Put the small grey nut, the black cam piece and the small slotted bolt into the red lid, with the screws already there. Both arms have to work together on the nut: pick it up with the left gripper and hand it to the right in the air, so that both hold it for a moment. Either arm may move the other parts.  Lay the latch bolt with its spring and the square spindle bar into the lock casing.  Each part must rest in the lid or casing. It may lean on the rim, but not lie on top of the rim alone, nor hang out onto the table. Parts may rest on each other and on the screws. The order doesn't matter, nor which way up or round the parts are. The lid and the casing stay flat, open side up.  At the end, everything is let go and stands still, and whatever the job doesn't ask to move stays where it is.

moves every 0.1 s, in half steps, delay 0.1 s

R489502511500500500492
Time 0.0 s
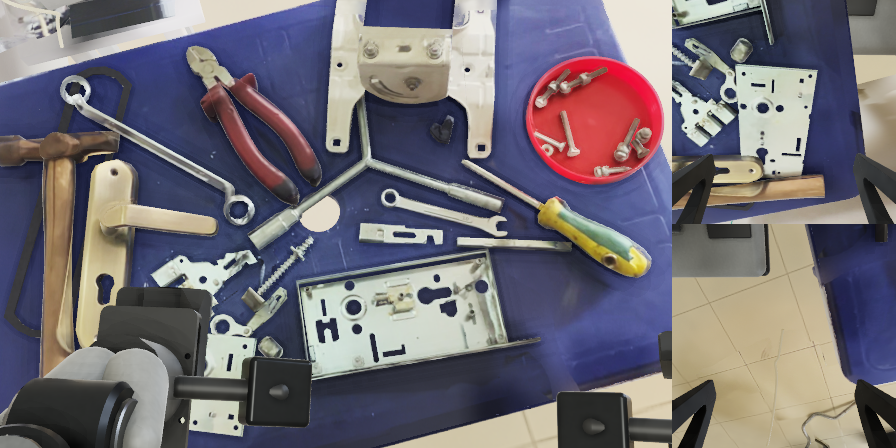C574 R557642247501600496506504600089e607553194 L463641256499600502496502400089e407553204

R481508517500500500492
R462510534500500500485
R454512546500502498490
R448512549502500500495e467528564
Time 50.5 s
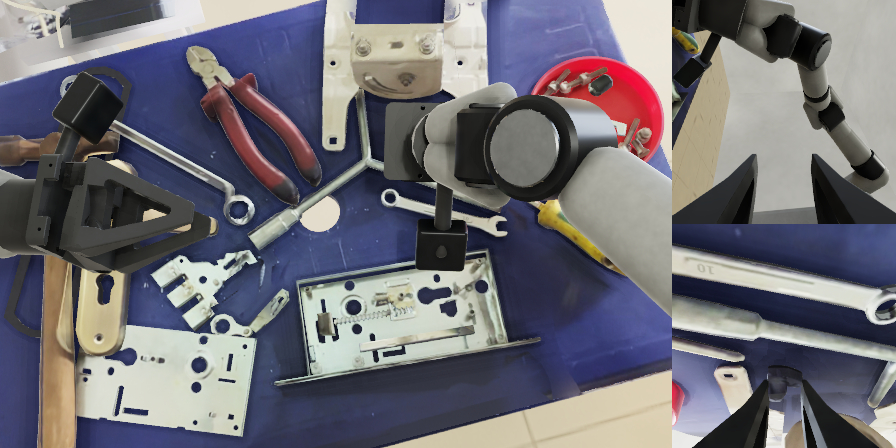C574 R517665316502592539400500505020e564580235 L471622284599491494491400500034e418577223

R504468506
R502480506
R500484506
R498484506
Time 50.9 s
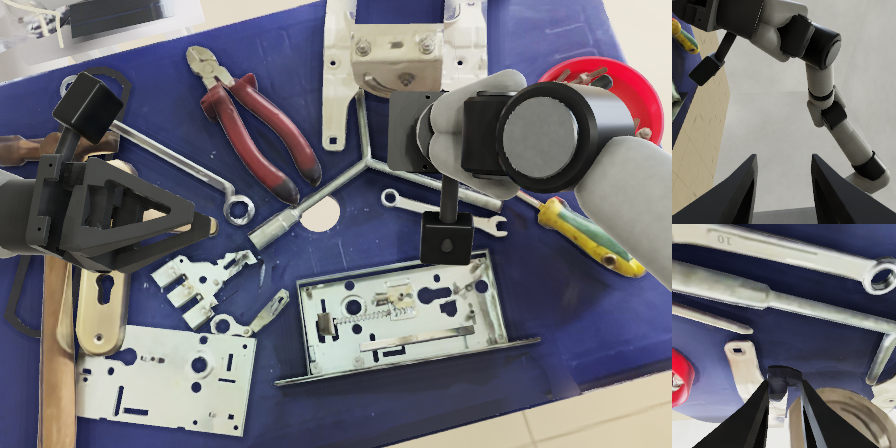C574 R518659317502592540400500505020e566577234 L471622284599491494491400500034e418577223

R498488506
R500492504
R500496502
hold
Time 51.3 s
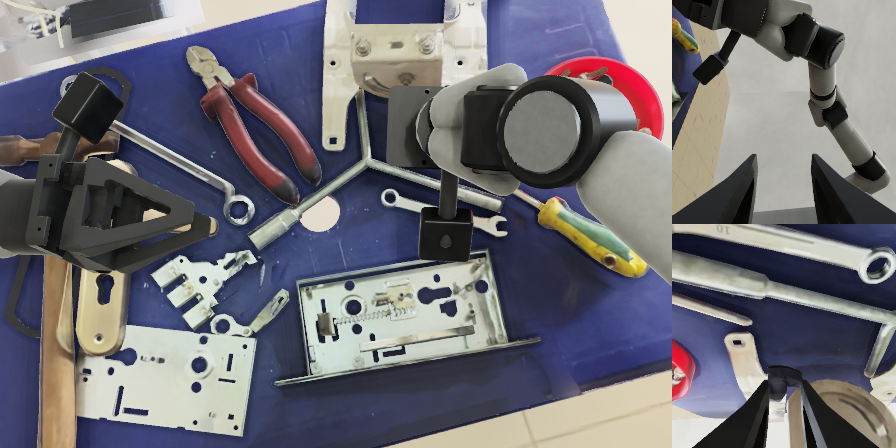C574 R518658317503592540400500506020e566576234 L471622284599491494491400500034e418577223

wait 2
R512498499500504502490
R524498499498510504490
R554500497496518506490
R572500496494522508490
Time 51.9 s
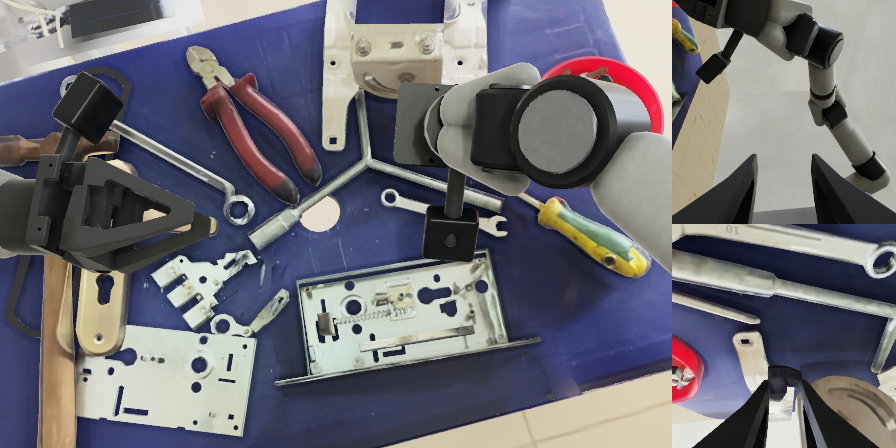C574 R520657317502592539401498510020e569576234 L471622284599491494491400500034e418577223

R566502497496520506490
R564502497496520506490
R564500493495522510490
R566500497495522510490
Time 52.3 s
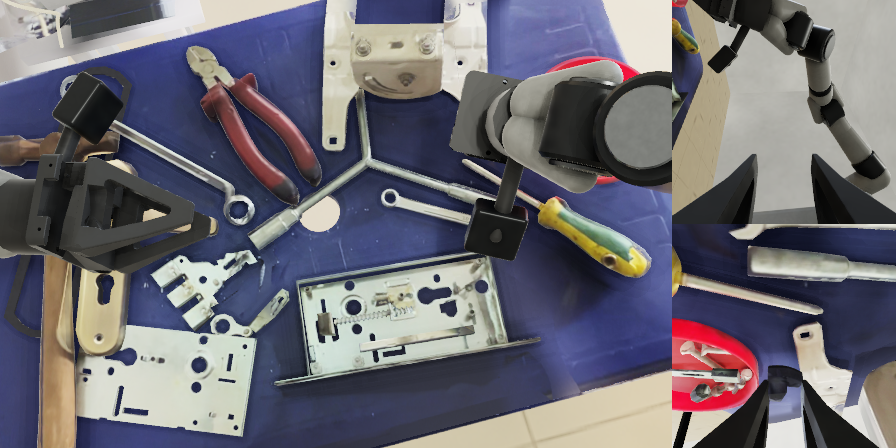C574 R533656316502593537403493524020e576574231 L471622284599491494491400500034e418577223

R572506496494522508490
R560510493494520508490
R554510493494518508490
R536508494496512506490
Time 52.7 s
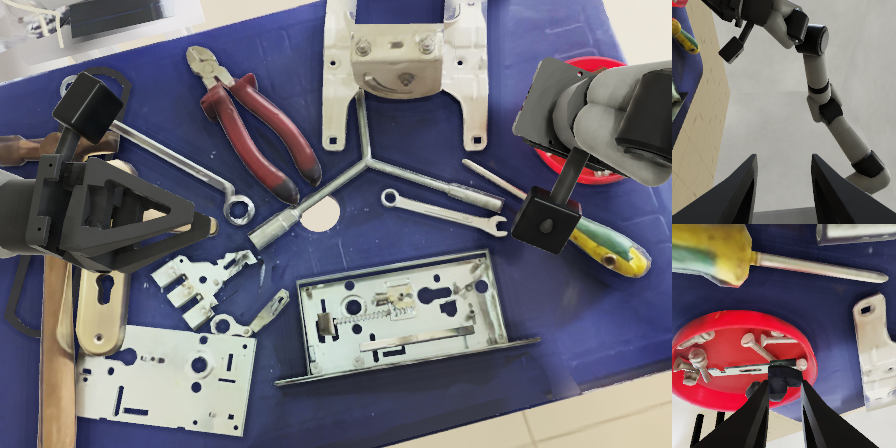C574 R545656316502594533408489538020e582573228 L471622284599491494491400500034e418577223

R524516497498508504490
R518526497498506504490
R514528497498506504490
R516524497498506502490
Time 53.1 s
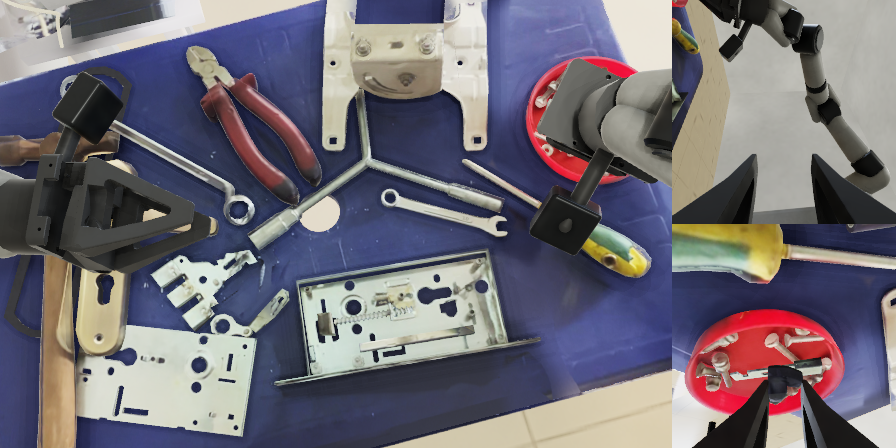C574 R550658315502595531411487543020e583574227 L471622284599491494491400500034e418577223

R508516500
R506514502
R504516502
R500518502
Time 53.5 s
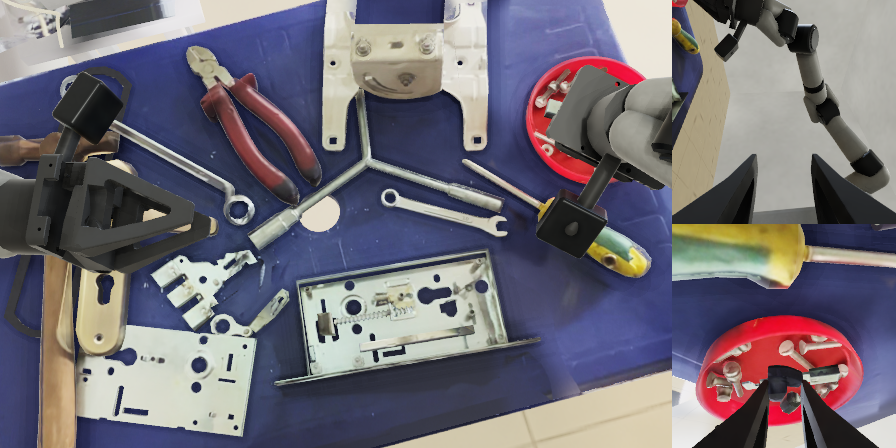C574 R552661315502595530412487545020e583575226 L471622284599491494491400500034e418577223

R498518502
R500512504
R502510504
R504510506
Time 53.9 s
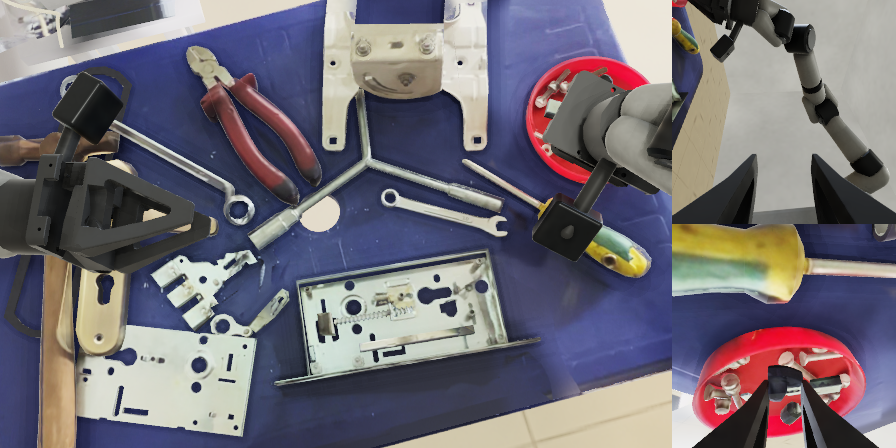C574 R551662314501595530412487546020e583576227 L471622284599491494491400500034e418577223

R502510504502500500514
R502508504502498500512
R502506504502498498510
R504506504
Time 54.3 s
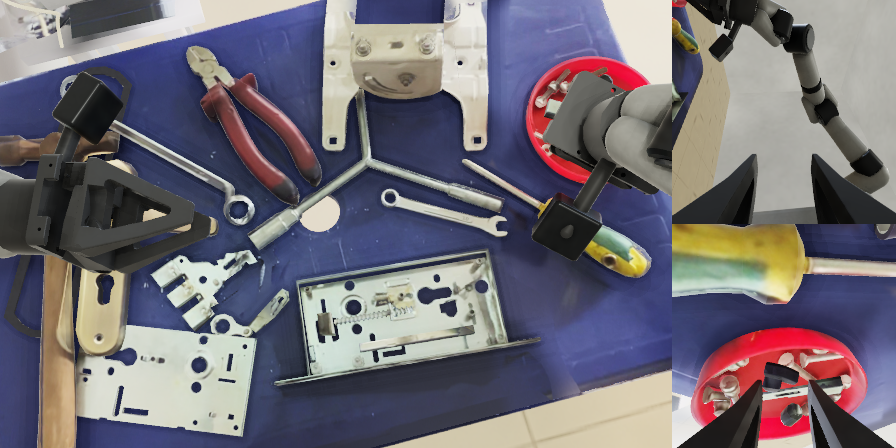C574 R551663315501595530412486546029e582576227 L471622284599491494491400500034e418577223

R504506502
R502506500
hold
hold
